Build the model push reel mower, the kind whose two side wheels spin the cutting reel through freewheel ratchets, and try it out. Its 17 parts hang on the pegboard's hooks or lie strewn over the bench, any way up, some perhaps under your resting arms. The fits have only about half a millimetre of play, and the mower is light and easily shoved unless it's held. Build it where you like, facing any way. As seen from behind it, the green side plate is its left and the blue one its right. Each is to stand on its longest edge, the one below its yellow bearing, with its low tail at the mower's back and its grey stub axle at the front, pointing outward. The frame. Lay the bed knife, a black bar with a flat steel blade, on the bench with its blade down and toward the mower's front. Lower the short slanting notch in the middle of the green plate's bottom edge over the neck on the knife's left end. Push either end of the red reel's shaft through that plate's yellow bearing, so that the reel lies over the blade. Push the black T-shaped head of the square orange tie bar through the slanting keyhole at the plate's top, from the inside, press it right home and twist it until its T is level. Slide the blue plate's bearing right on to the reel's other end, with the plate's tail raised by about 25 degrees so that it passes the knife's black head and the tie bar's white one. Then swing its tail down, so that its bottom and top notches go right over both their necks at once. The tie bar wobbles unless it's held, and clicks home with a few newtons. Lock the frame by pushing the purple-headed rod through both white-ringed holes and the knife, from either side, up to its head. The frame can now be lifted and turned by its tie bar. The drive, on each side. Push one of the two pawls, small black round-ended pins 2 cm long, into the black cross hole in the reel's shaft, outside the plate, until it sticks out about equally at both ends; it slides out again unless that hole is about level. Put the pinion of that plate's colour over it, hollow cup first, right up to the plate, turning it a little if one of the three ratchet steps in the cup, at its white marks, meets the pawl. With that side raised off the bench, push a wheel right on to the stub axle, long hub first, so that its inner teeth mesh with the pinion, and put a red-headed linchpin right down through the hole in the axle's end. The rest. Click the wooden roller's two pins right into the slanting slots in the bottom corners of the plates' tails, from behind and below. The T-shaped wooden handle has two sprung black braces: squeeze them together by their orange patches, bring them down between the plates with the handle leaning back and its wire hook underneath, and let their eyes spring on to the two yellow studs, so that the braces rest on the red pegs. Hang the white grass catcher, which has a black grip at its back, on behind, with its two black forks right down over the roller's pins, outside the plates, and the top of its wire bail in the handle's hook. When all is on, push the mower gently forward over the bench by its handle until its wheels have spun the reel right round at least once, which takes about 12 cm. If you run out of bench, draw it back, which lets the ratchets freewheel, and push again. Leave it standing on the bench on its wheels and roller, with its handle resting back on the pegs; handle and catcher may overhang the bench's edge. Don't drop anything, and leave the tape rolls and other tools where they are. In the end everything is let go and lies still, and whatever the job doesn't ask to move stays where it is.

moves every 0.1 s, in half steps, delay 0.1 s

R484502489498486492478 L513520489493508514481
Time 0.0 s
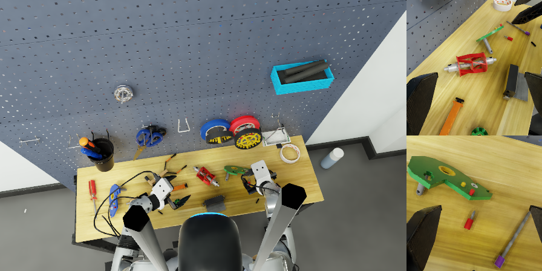C564 R547763335480573566592492537082e557721262 L483746318574540555561496421082e444723249

R467504478495472486478 L525538479487514527481
R455506470493462480471 L537550476484520537477
R454508466493458478481 L543552478484522539486
R455508466493458476487 L551554486484522539485
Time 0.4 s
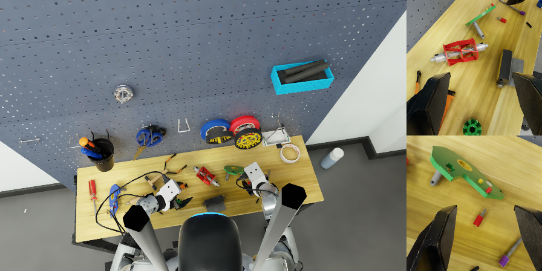C564 R542764332476576561585486551049e558721262 L487752315571554545554498416055e444722252

R455508466493458476495 L559558489482522541491
R457508468493462478500 L560566491482520537493
R463504472495466480500 L550570490482516535500
R471504479497472484500 L536564492485512531500
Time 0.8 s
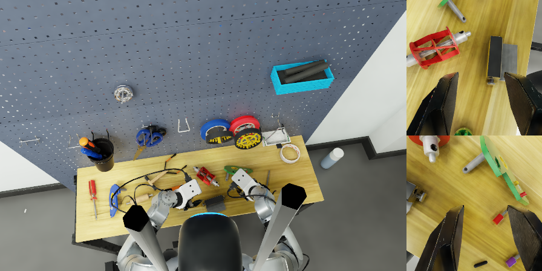C564 R534765326472581551567479571040e560719263 L498761314563572530542501409042e449723261

R484502489498484490500 L528552495491510526500
R494500496500494496500 L522544497493508520500
L518536499495506516500
R502496502 L516526501497506512500
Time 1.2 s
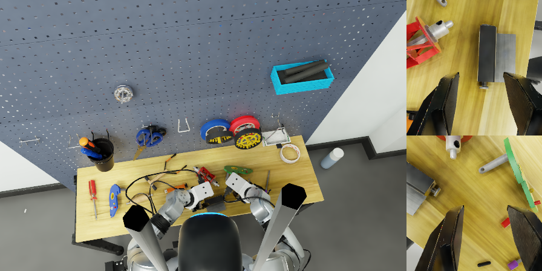C564 R531766323471583547559477577040e561719263 L504770312554582521537500407042e455723267

R504498502 L512522501498504510500
R504500502 L510516502500504510500
R504500502 L512512505500504508500
L512510507500504506500
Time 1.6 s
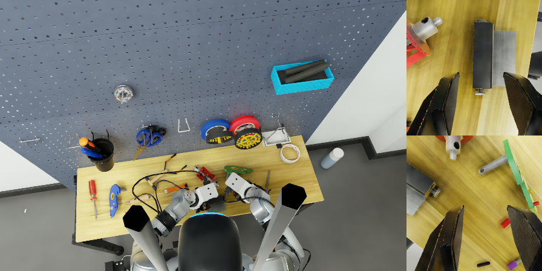C564 R531765324471583547559477577040e561719263 L506774312550585517534499406042e459723269

L510512506500504506500
L510508504502504506500
L508504504502504504500
L504500506
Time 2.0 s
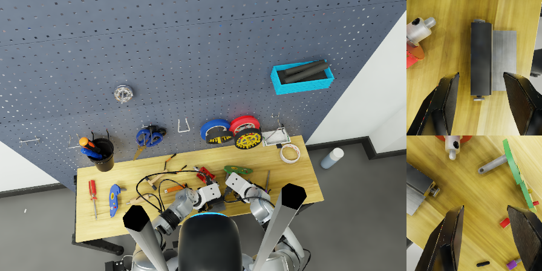C564 R531765324471583547559477577040e561719263 L507776312548587515533498406042e461722271

L504496508
L506494506
L506494506
L506494506
